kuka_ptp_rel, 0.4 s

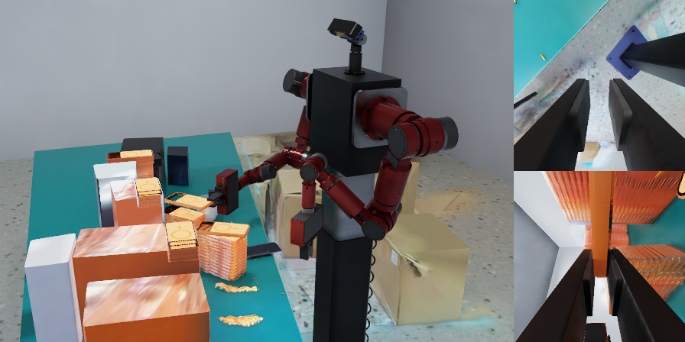R joints 110 -98 48 68 31 1 -113, 498 -68 187, 74 67 0, -1 1 -100, 11. L joints -87 -109 143 -119 19 130 9, 277 243 102, 1 0 -100, -76 -65 0, 17. Camera 937 1620 935, -32 -88 -34, -94 34 0

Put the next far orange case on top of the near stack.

R: PTP_REL {A1 16.62, A2 13.64, A3 -30.86, A4 0.25, A5 14.06, A6 10.79, A7 15.55}
R: GRIP(0.0)
L: GRIP(16.0)
